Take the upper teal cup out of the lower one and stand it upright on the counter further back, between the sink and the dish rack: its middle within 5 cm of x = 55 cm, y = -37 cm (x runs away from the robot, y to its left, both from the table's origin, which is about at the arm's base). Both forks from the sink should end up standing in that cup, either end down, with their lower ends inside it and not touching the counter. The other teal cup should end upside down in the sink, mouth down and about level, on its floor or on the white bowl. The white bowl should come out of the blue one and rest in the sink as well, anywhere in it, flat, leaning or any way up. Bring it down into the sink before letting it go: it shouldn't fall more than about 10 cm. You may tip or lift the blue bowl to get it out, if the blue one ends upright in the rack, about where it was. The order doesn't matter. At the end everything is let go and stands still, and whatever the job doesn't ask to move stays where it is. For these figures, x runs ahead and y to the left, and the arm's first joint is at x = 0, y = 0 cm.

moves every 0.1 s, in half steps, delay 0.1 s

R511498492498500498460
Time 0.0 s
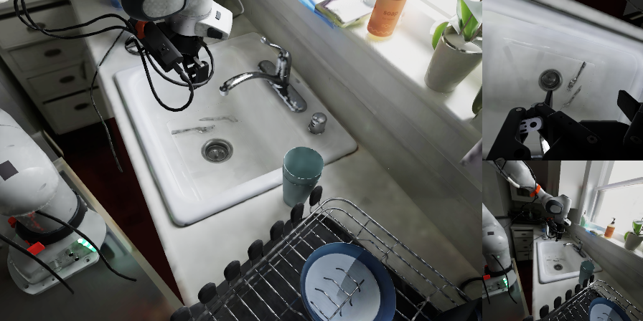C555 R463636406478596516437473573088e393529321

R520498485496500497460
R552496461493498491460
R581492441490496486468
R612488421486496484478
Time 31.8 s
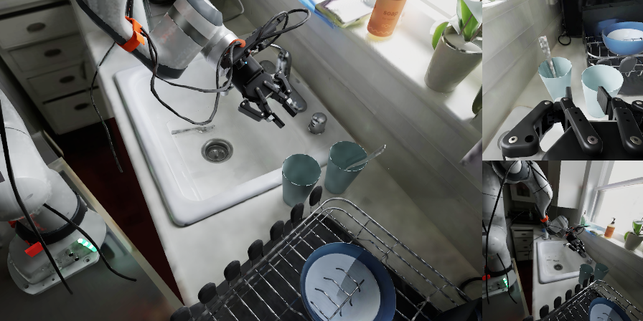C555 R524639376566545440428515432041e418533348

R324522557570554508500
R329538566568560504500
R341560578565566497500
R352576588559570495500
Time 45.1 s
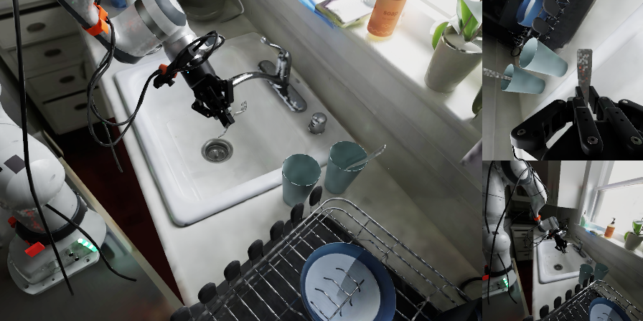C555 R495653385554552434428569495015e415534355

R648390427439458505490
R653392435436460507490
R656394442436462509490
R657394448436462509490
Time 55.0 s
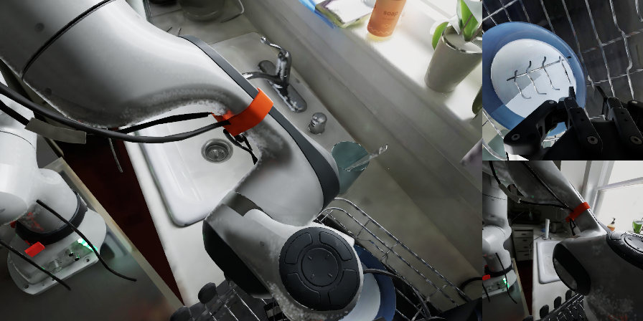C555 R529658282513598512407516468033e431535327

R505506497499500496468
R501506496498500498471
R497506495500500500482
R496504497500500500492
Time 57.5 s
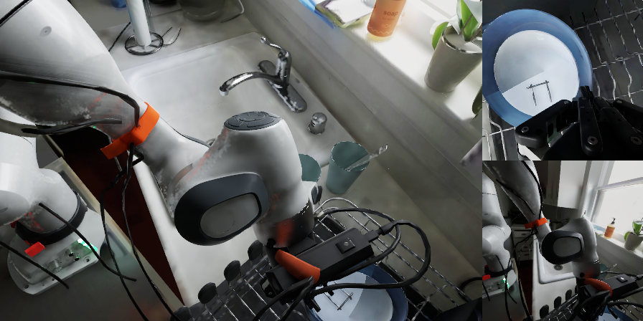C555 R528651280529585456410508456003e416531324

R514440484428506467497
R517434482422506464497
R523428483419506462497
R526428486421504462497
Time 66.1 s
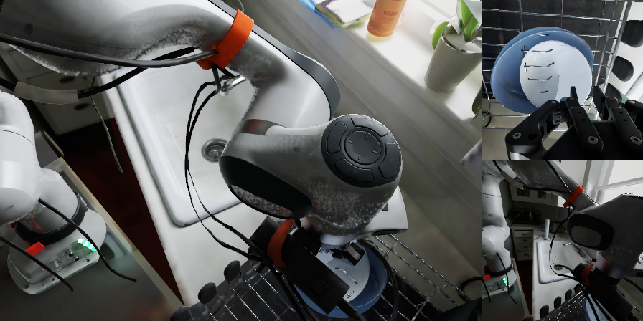C555 R534644305509598516429495570028e423532327

R496498514507512507500
R494498511505508507500
R492500511505506507500
R492498511505506507500
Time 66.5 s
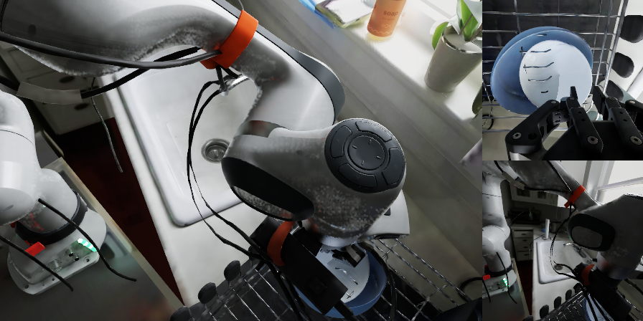C555 R535644306509598517432493573028e423532327

R495498509505506507500
R497498508503504505500
R499500506
R501502504
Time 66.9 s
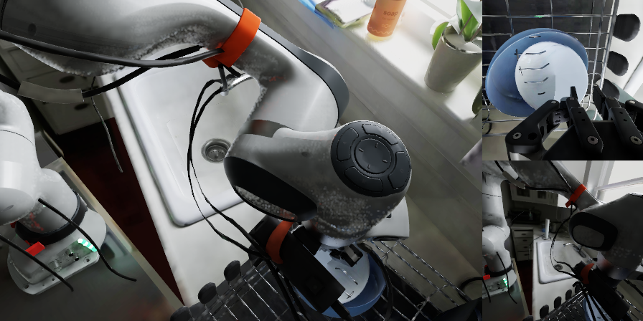C555 R534643307507598519434490574028e424532328

hold
hold
hold
hold
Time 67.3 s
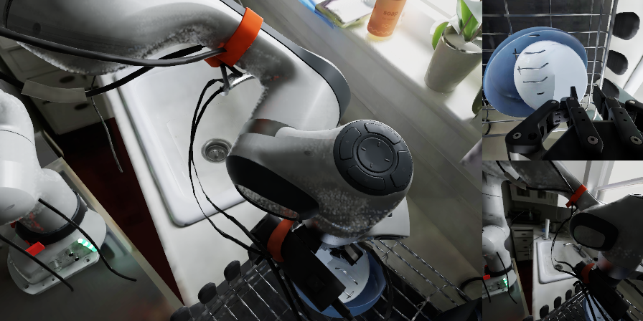C555 R534644307506598519434489574028e424533328

hold
R497508504499500496500
R495516509499502492500
R493542519498502484500
R490564527498504475500
R490572529497502477500
R488570527498498484500
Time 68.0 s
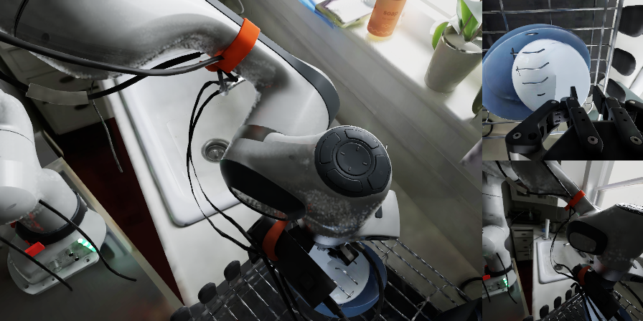C555 R535649309511598518436493576028e424533329

R493550519500496488500
R499536510497496490500
R502524502497496492500
R502518500497496492500
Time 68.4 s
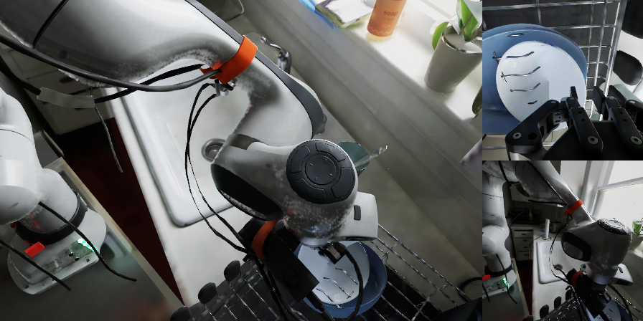C555 R533656312515597519437494577028e426533330

R502512500497494492500
R500510500495494493500
R500508500495494493500
R498508500495494493500
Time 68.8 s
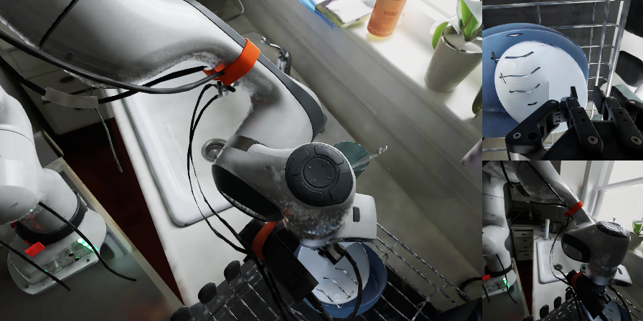C555 R534657312515597519437494577028e427533330

R498506498495494493472
R496506499497496495472
R496502499499498496476
R496500497500498498486
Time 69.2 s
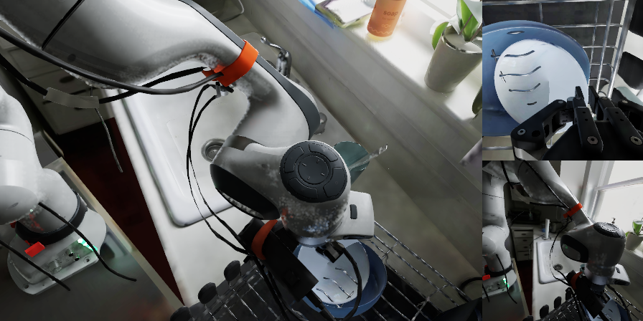C555 R534658312517597518435497576011e427533331

R496496499502498498493
R496496499502500500493
R498496500502500500493
R498496500
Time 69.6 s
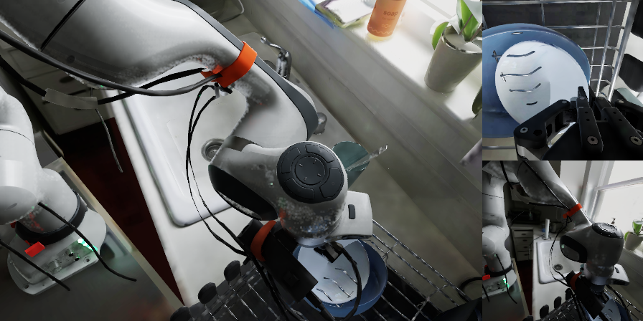C555 R534658312517597518434498575007e426533330

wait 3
R500486502
R499474504
R501454504
R500436502
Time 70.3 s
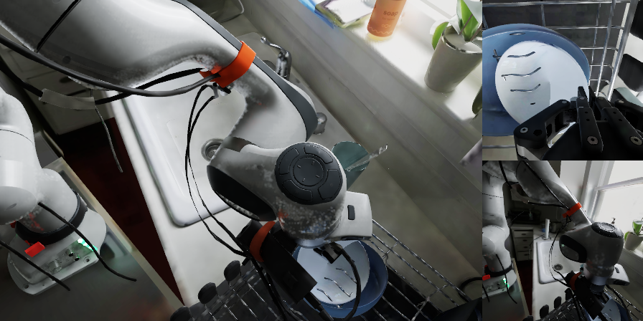C555 R534658312518597518434498576007e426533330

R498416502
R498400500
R500388498
R501380496
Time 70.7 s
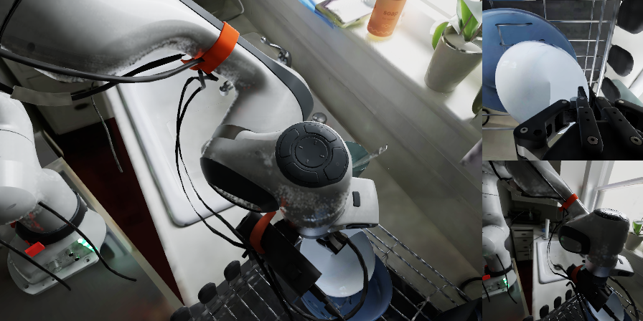C555 R534648313518596519433498574007e419531326

R501400494499506504493
R501422494497506504493
R501454492497506504493
R501476494495506505493
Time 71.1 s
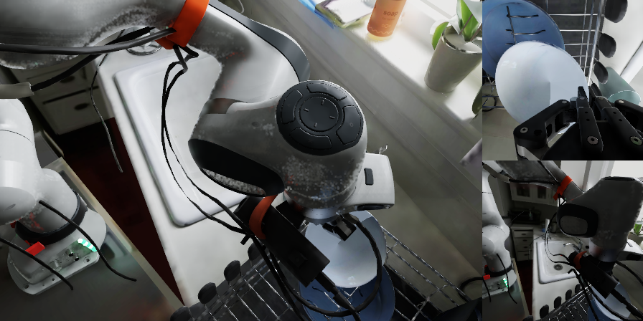C555 R533634313520596520433498574007e411530323

R503490494495504505493
R503494494495504507493
R505494495495504507493
R505494495495504505493
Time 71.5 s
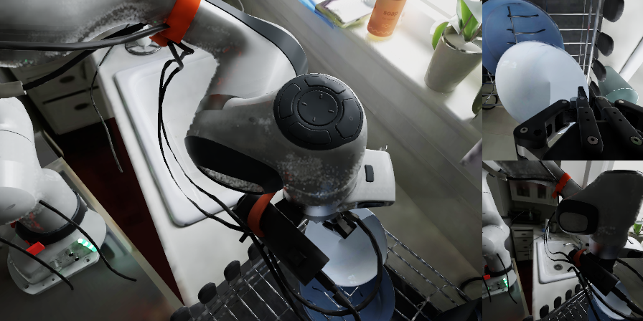C555 R533633313520596520433498574007e410530322

R507494495495504503493
R508496497
R506498499
R506502501
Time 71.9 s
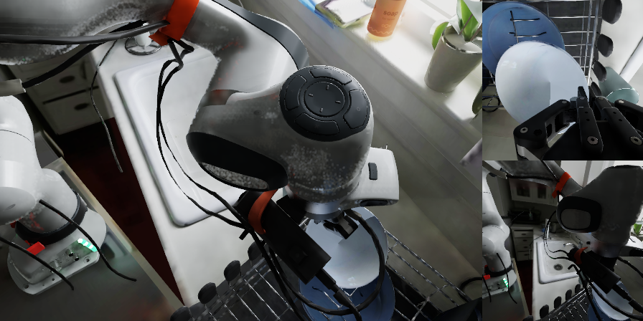C555 R533631312518596519435498576007e410530322

R504504501
R502504500
hold
hold
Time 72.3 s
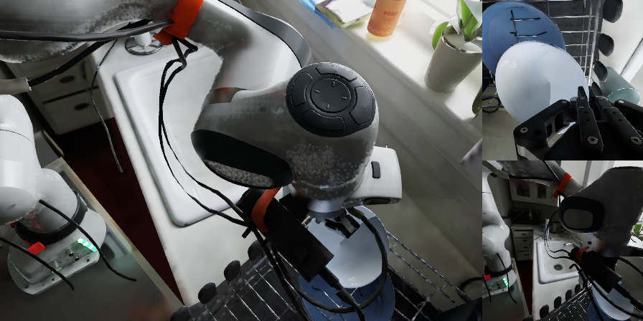C555 R534632312518597518435498576007e411530323

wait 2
R492498511498502500493
R485496522496502501493
R461494557490506503493
R440492590485508504493
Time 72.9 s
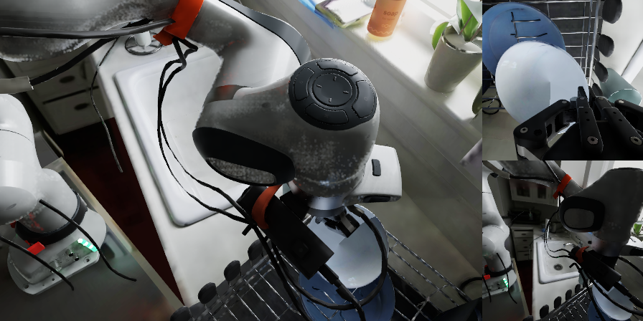C555 R533632313517597515436499577007e410530323

R415494627481510503493
R396498647480512501493
R383510651480514499494
R377520648480516499493
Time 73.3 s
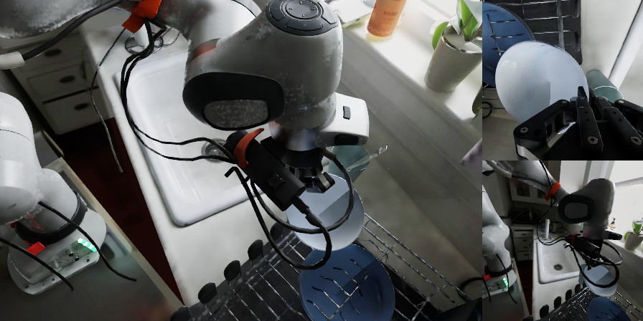C555 R525632331514599503440506580007e403529323

R375536637482518497493
R378548630482520497494
R381564624482520495494
R386574619485520494494
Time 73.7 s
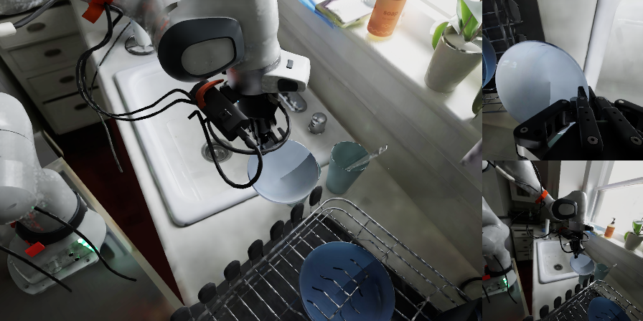C555 R510637354513599492447514584007e395529324

R391586613487522492494
R397594610489522490494
R403604609490520488494
R408612608492520489494
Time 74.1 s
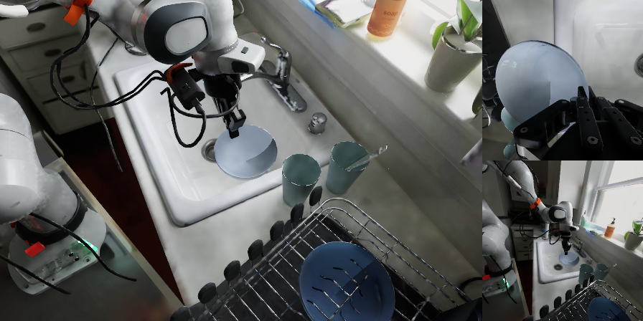C555 R494648372515597482458522588007e394529329

R411620608492520489493
R413622609493522491494
R418630605495522495494
R424636606496524497494
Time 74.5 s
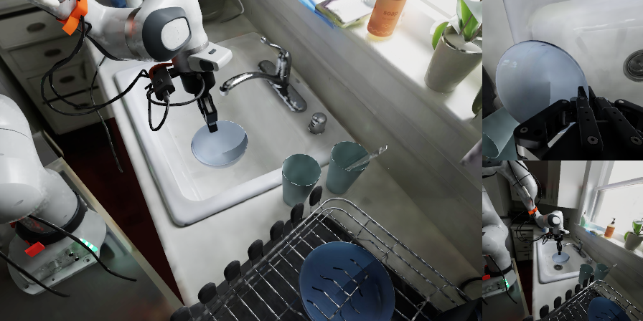C555 R480663389519595475469530590007e402529338

R434646604498524502494
R443658601497526506494
R450670596499528508494
R455678590501528510494
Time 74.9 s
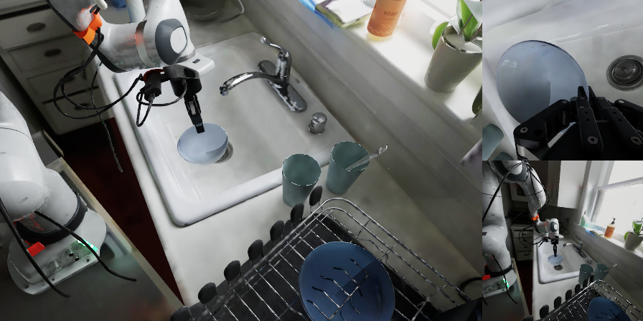C555 R470681403517594471481532593007e418534352

R469684576504526513494
R481688560506524515494
R497668538506520513494
R505646521506516513494
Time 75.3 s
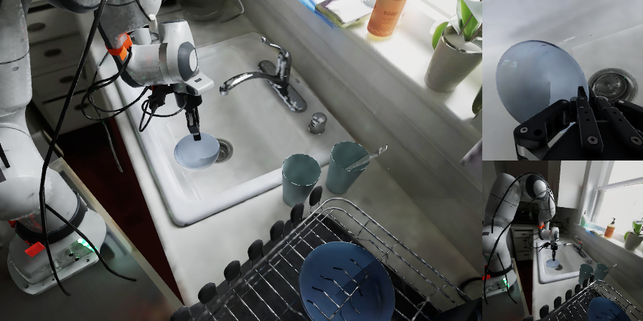C555 R465705414509595471492530595007e436548367

R506608513505510509494
R503576508505506507494
R499548508504504503494
R493530505
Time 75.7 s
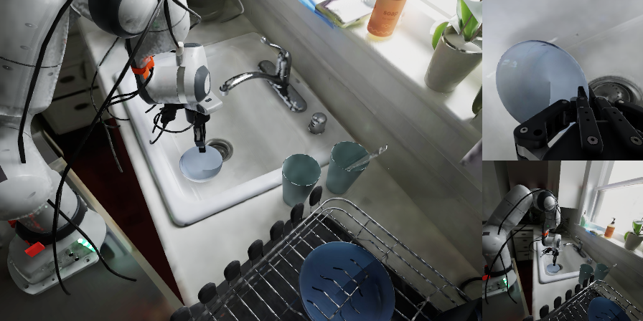C555 R467722416502596472497528596007e446560374

R492518503
R488514500
R488510498
R488508496
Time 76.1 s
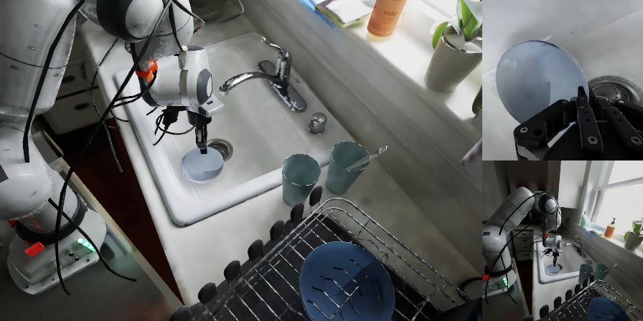C555 R468724417502596472498528596007e447563376

R486506496502500502518
R486506496502500502518
R487504494502500502517
R489504494502500502507
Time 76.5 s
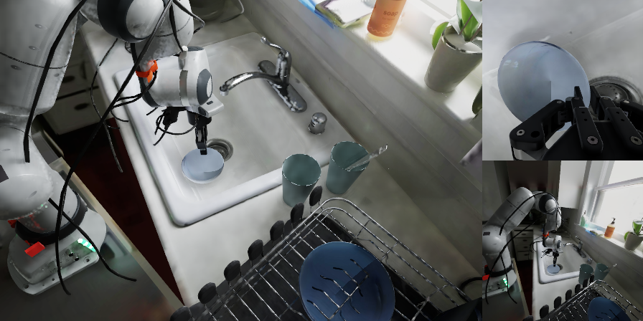C555 R468724417502596473498527596021e447563376

R489504492
R493502493
R495500495
hold
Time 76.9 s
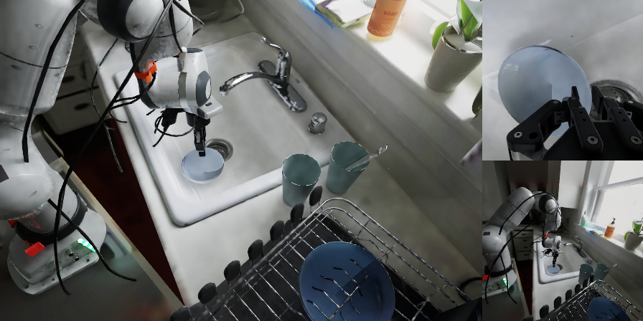C555 R467725416502596473497527596025e447563376

hold
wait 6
R499484504
R499468506
R499432510498498502500
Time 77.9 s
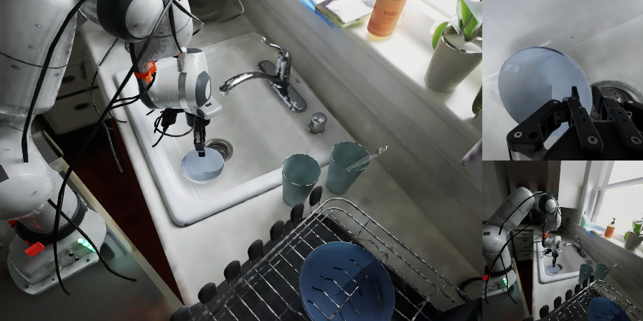C555 R467725417502596474498526596025e446562376

R497402510495494503500
R496390487481480505500
R497390463469468508500
R497402435456454514500
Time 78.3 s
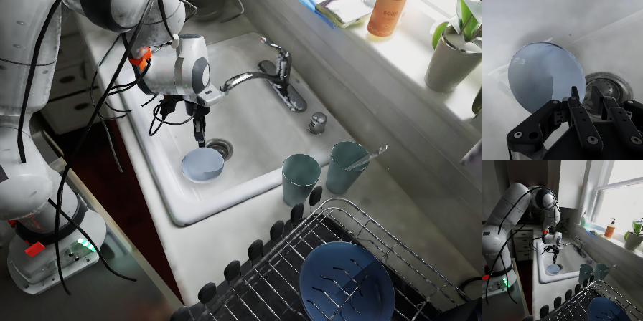C555 R467714419502596471495529596025e443556373

R497414421447446517500
R502422415443442520500
R508426418441438520500
R520428420439436519500
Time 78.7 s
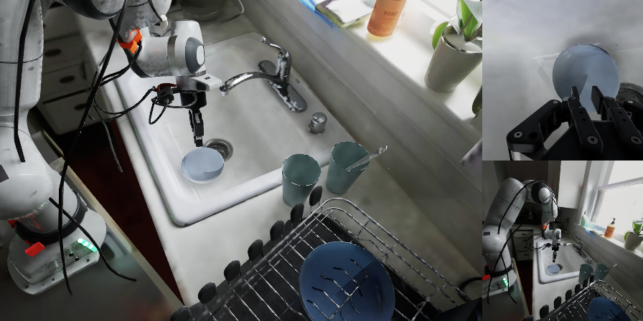C555 R466702407505586450471550582025e437551371

R528428421439434519500
R538430421439434519540
R546430420440434522540
R555432417440434522540
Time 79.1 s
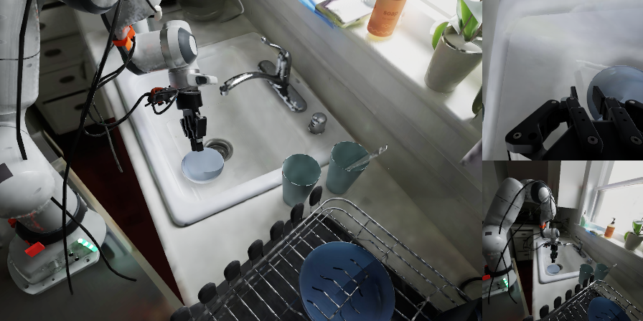C555 R468693394517569430444565551033e435550373

R559434412440434524540
R564434408440434524540
R566434407440434526532
R572432409440436526522
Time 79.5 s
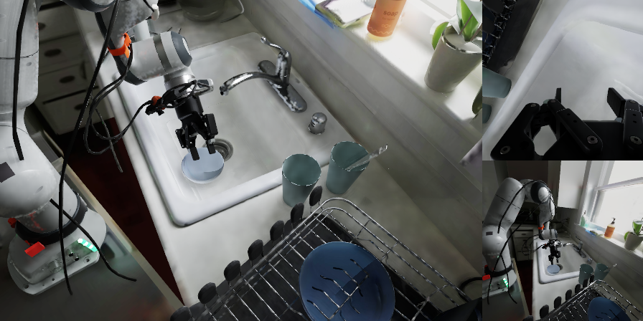C555 R476686381533551421426566511071e434550373

R575430412440436526513
R584428421440436526500
R591426428440436526500
R603426442438436525500
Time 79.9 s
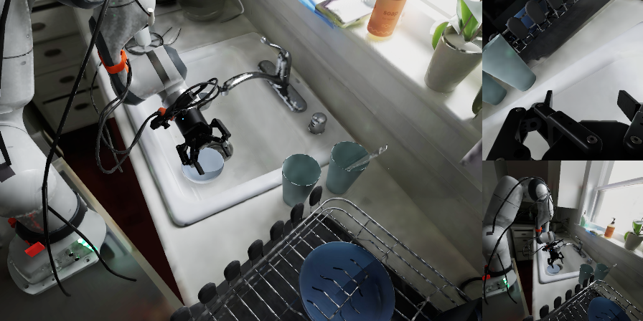C555 R486679368552534422421553470088e433548371

R614426450438438525500
R629428464440440526500
R638430472439442528500
R632438483446450524500
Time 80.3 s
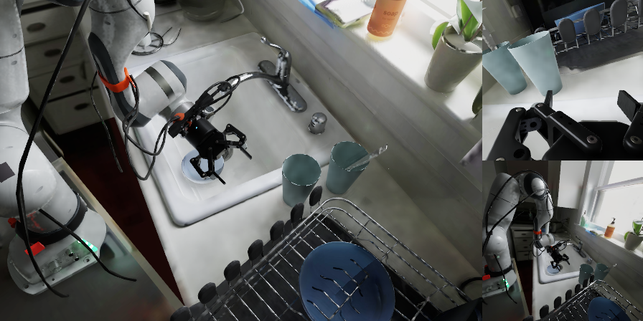C555 R503670360572520433431528434088e432545367

R622448494454456524500
R592464503467468517500
R569472510476476515500
R543482512484484510500
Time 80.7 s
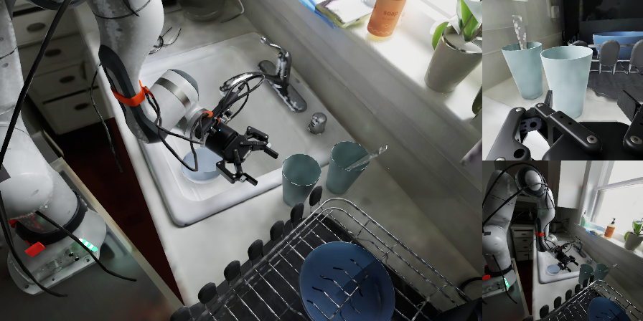C555 R518664357581514444442507419088e433543362

R526488514491490507500
R518492513495492503500
R516492512498494502500
R514492512498494502500
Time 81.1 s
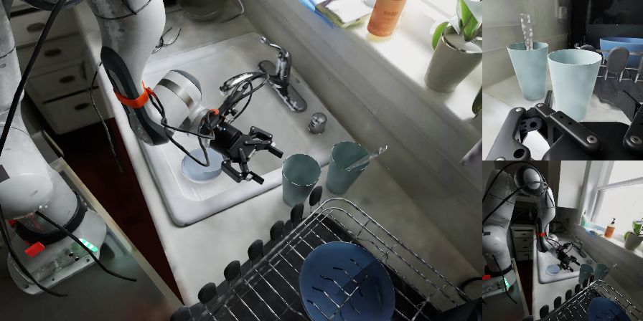C555 R521663357583514446446501416088e433543360

R515494510498494502500
R513494508
R510496503
R506498503
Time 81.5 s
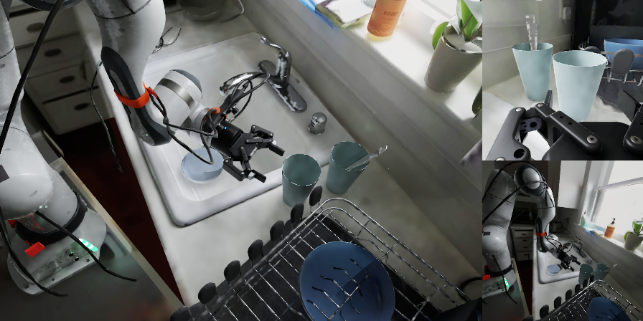C555 R523662358585514448448500415088e433542360

R504500503
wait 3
R510506497
R519512493
R539520481
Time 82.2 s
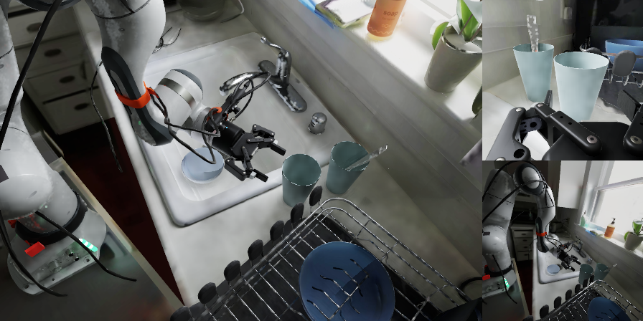C555 R524662358585514449448500414088e433542359

R553526469
R564530463
R569532459
R562530465
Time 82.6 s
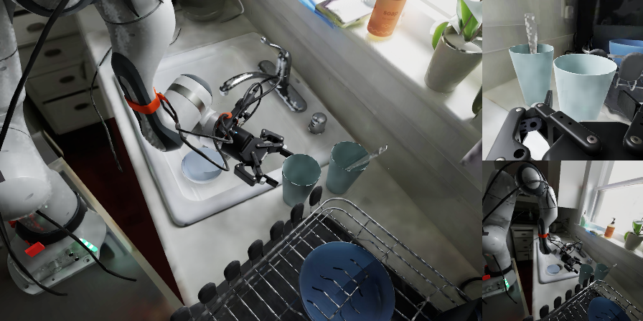C555 R530663354585514449449499414088e436543358

R553528471
R539526481
R528522488
R519520493
